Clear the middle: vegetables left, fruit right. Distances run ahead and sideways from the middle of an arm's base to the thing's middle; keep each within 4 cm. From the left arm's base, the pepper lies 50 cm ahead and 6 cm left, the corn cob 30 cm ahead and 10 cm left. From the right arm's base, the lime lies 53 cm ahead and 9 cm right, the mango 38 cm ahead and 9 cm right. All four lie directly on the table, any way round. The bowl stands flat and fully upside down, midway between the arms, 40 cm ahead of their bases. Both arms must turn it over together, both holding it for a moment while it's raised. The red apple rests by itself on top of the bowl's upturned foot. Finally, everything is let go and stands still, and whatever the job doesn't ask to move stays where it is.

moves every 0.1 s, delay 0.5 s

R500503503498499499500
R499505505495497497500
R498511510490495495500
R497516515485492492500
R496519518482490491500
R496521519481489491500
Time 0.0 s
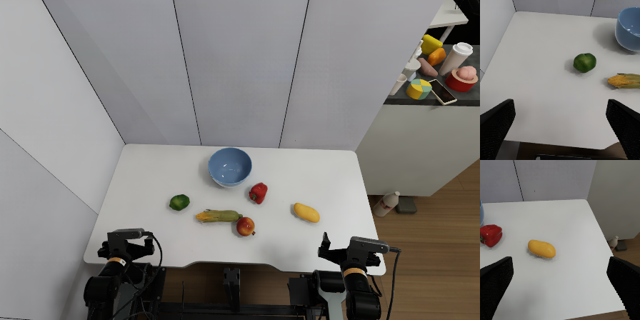C555 R582699319515551585599498483100 L417715325497563578600499505100

R496521520481488491500
R496521520481487491500
R496521519481487492500
R496520519481487492500
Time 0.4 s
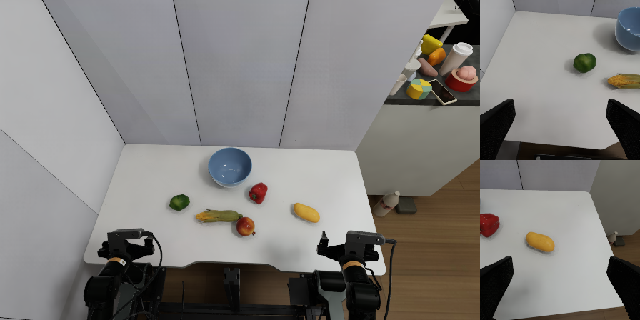C555 R582702322514560579599492488100 L417715325497563578600499505100

R497519520481486492500
R497517521482486493500
R497517523483486494500
R497518523484485495500
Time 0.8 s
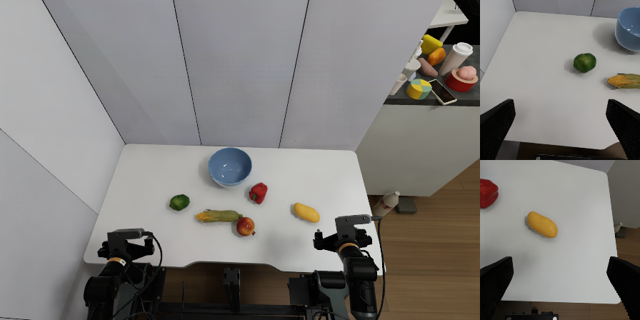C555 R580709328510575565599484504100 L417715325497563578600499505100

R497519524485484495500
R496520525485484496500
R496521526486483496500
R495522528486482497500
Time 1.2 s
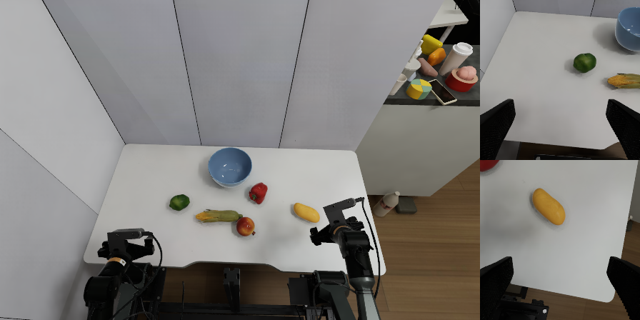C555 R579718335508589544594479525100 L417715325497563578600499505100

R495524529487480497500
R495525530488480498500
R494527531489479498500
R494527532490478499500
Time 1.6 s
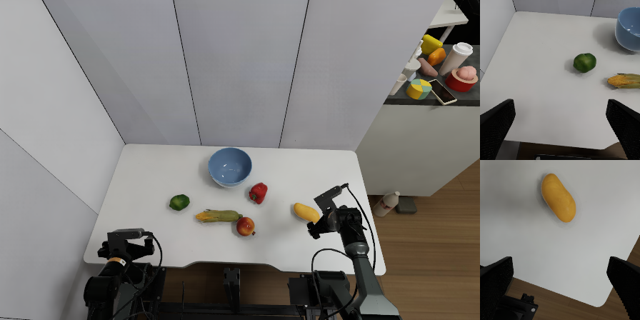C555 R578725342506596528588482545100 L417715325497563578600499505100

R494527532492478500500
R494524528494480500500
R495520524496483500500
R496512516498489500500
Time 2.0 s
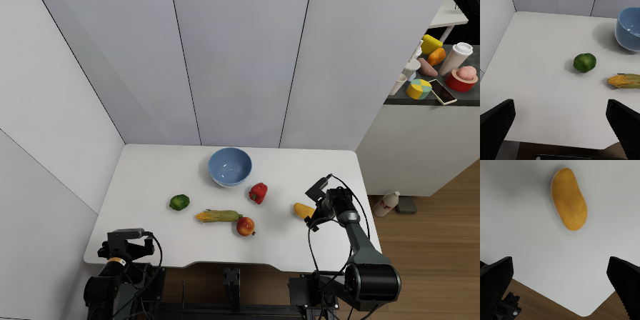C555 R577733350504599513578489562100 L417715325497563578600499505100

R497510513499491501500
R497509512499492501500
R497509512499492501500
R498508511499493500500
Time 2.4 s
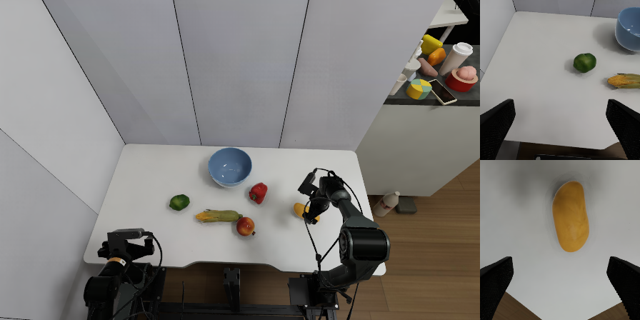C555 R576743360502600503560496580100 L417715325497563578600499505100

R498507510499494500500
R498505507500496500500
R498505507500495500500
R498505507500495500500
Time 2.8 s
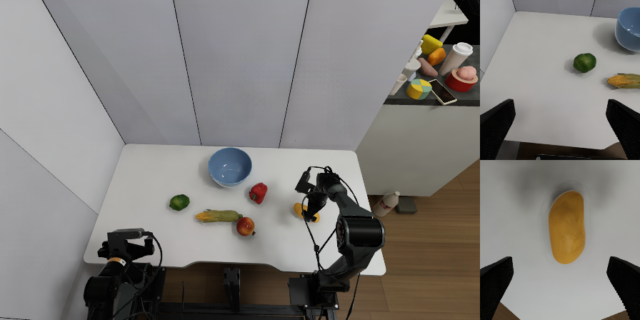C555 R575746363501600502554498584100 L417715325497563578600499505100

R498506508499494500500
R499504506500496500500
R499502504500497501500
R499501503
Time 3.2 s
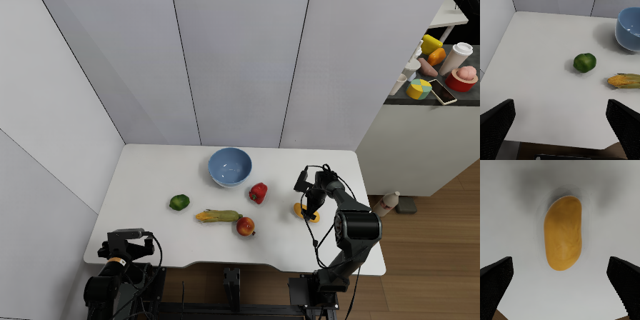C555 R575748365501600501550499587100 L417715325497563578600499505100

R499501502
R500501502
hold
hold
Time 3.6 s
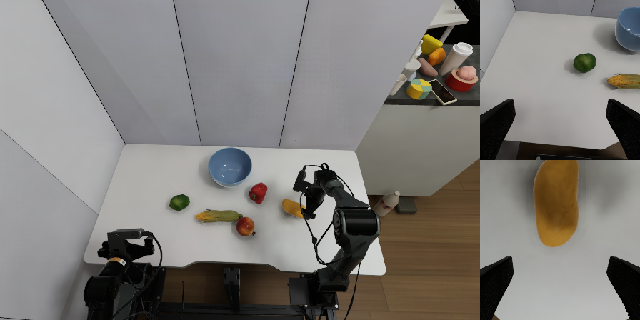C555 R575750367501600501546499589100 L417715325497563578600499505100

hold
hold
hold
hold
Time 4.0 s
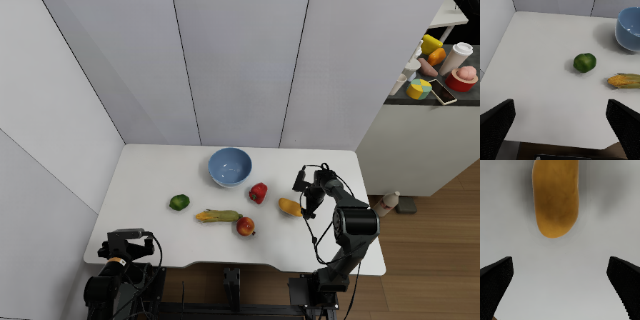C555 R574750367500600501545499589100 L417715325497563578600499505100

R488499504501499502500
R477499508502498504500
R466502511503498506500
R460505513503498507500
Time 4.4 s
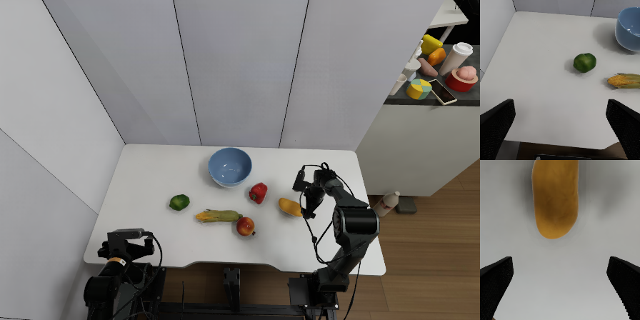C555 R574750367500600501545499589100 L417715325497563578600499505100

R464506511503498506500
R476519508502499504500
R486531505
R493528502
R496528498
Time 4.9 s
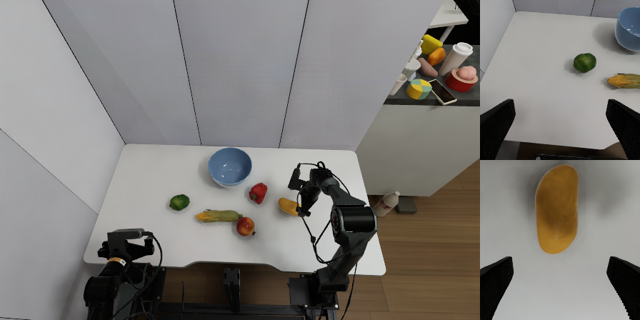C555 R567750370496600503543499590100 L417715325497563578600499505100

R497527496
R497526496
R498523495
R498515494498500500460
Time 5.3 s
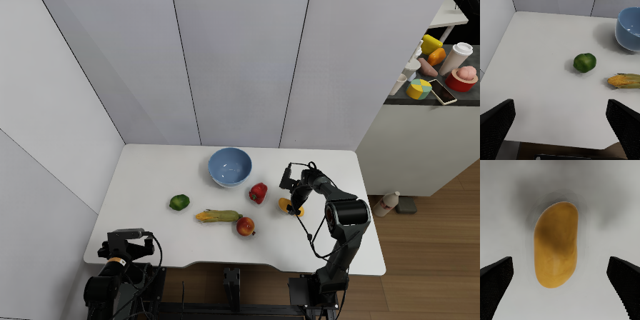C555 R560756374491599506541498591100 L417715325497563578600499505100

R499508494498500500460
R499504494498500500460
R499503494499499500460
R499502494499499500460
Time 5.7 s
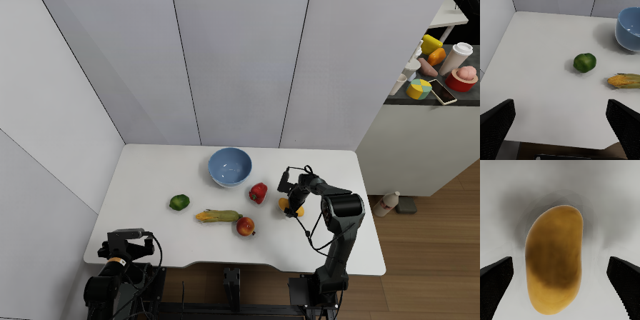C555 R559765375491599506542498591100 L417715325497563578600499505100

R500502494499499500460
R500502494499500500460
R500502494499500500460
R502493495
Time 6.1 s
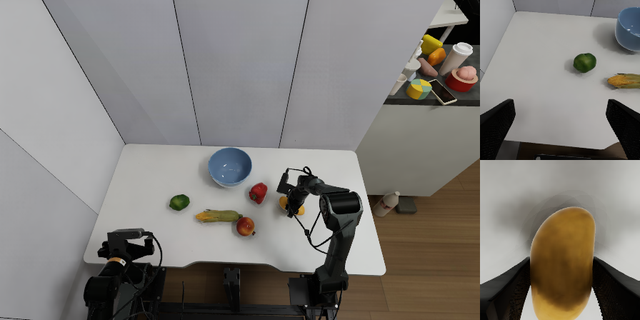C555 R559766375491599506542498591057 L417715325497563578600499505100

R504485496
R506475499
R508466502
R507467506
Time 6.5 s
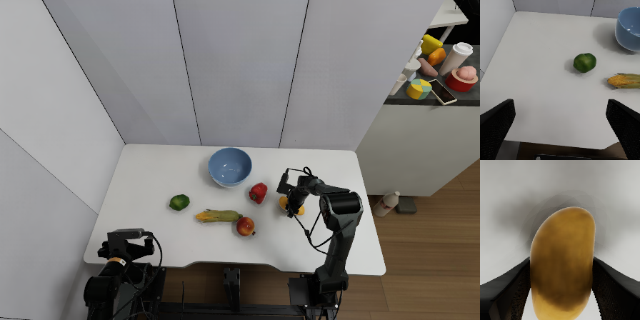C555 R559767375491599507542498591056 L417715325497563578600499505100

R508470509
R507480508
R505486507
R505490507
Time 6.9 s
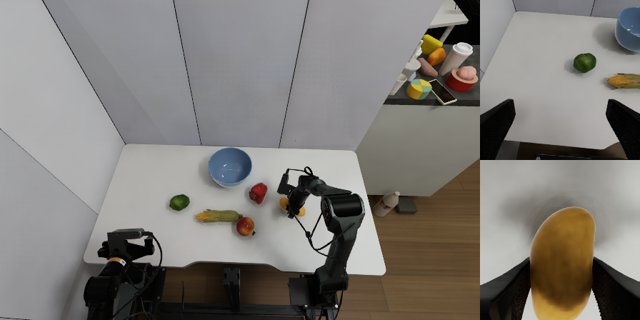C555 R559763373490599504542500591056 L417715325497563578600499505100

R504491508
R504491508
R504491508
R504493507
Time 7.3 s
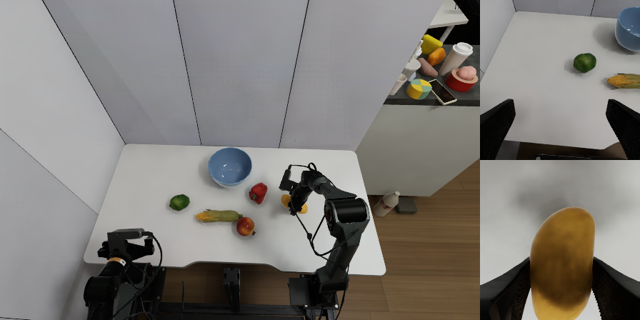C555 R559757373490599504542501591056 L417715325497563578600499505100

R503496504
R502499502
hold
hold
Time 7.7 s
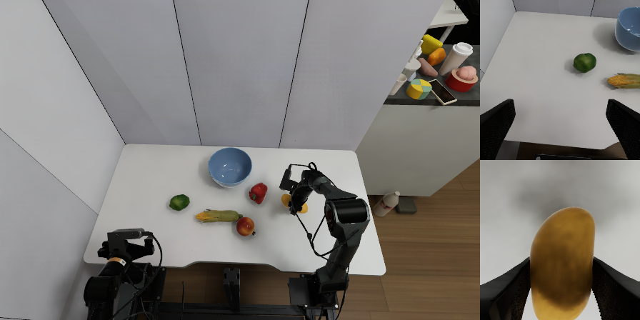C555 R560756374490599504542500591056 L417715325497563578600499505100

hold
R511500504499500499506 L502501501498502500500
R523500509 L503502502497504501500
R534500512499501499500 L505503503494506502500
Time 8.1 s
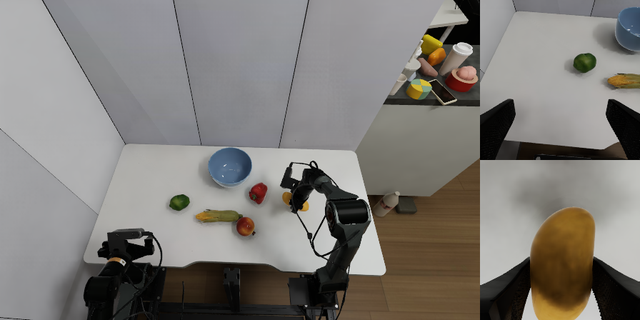C555 R561755375490599506542499591056 L417715325497563578600499505100

R539503513 L507504505492508502500
R541504513498501500500 L508504505491509502500
R528504508 L507501504494507501500
R527504508 L507501505494508502500
R531504510 L508501506492509503500
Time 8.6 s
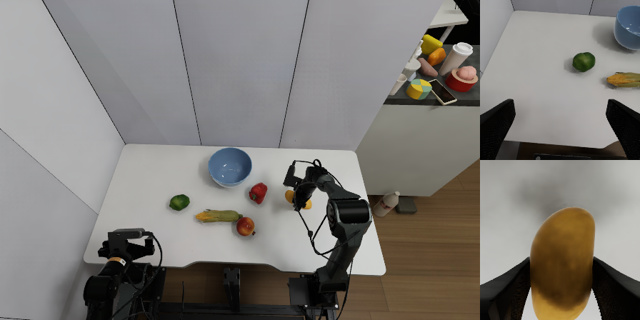C555 R565754377491599506542498591056 L417716325498564577600499503100

R536504512 L510502507490511503500
R528504509 L508500506493508502500
R526510508499499501500 L509501507492509503500
R527516509500498501500 L510503509491510504500
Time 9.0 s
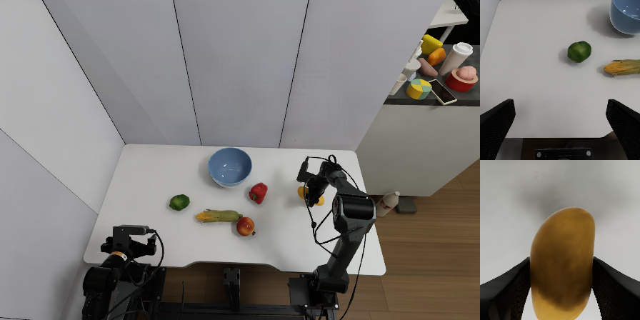C555 R578754381492600506544498590057 L419718326502571571600502496100

R524518510 L511503509491511504500
R516525507 L514504510489513504500
R505530505 L517505511487515505500
R499529503 L519506513485516506495
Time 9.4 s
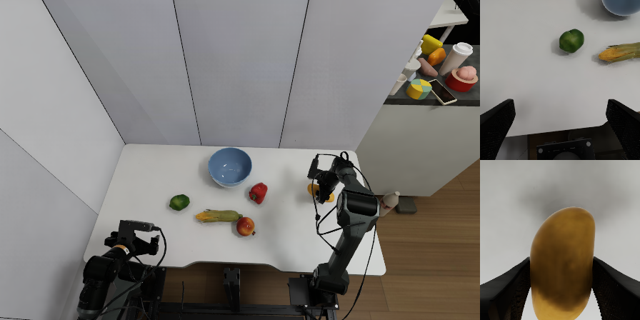C555 R591754385493600506543498590057 L422720327506579561599504485100

R497525502 L519507514485516507495
R497517499500501501540 L519508516486516507500
R496512498499501501540 L520509516486517508500
R496508497499501501527 L523511517487519508500
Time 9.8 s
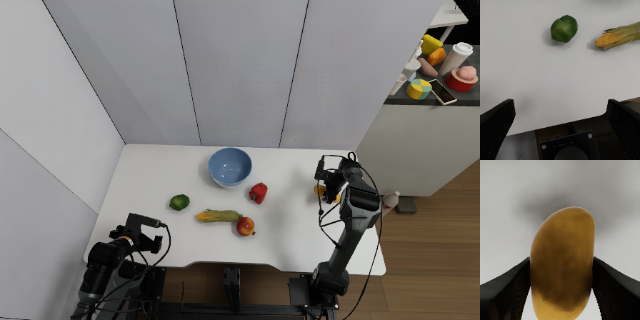C555 R597759386492600504541499591057 L425722329508586551596507472100

R496507497499501501507 L525512518487519507500
R496507498 L527513520488520507500
R496507498 L529514520488521507500
R497506497 L533516522489521506495
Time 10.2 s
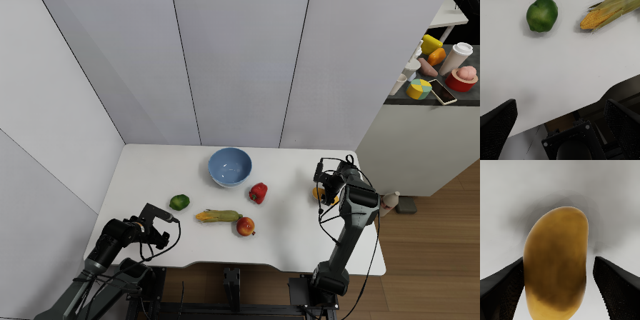C555 R598765387493600505540498592079 L431725332508594532589508454095

R497504498 L535518523490522505495
R498502499 L525513516494515502500
L526513516496515501500
L529514518495516502500
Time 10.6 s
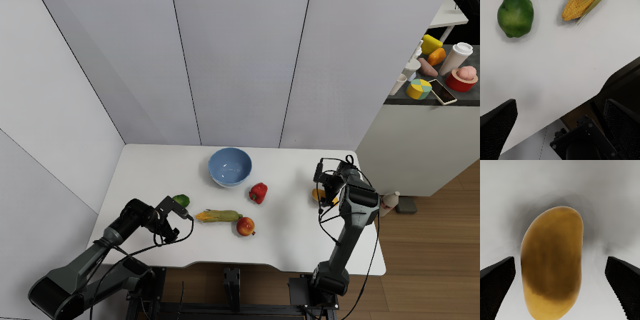C555 R598766387493600505540498591096 L438729337503599516576508435095

L528514517496515502500
L530515519497515501495
L532516520497516500495
L532517520497516499500
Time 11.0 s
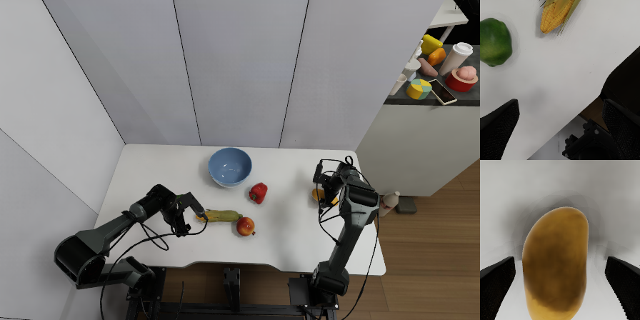C555 R597767387492600505541499591096 L447734343498600504560505420091

L534517521498516499500
L535518521499516498500
L535518521500516498500
L525513515500512498500
